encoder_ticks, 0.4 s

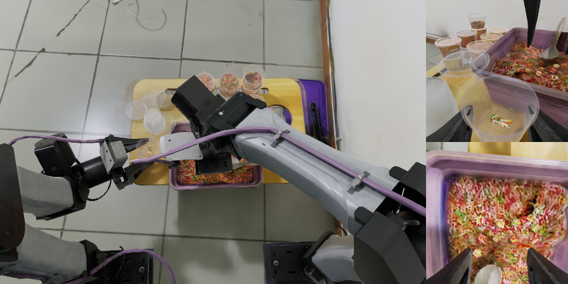R joints 42 95 64 -50 -7 -52, 227 2 97, 4 20 -98, 100 8 6, 45. L joints 16 103 14 39 78 49, 249 130 75, 40 -91 -15, -92 -40 1, 44. Camera 60 1 727, 30 -3 -95, -4 -100 2
2524,3130,2782,1479,1968,1453,45,2228,3216,2204,2489,2938,2607,44

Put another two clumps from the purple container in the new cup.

2515,3174,2766,1463,1984,1440,47,2228,3216,2204,2489,2938,2607,43
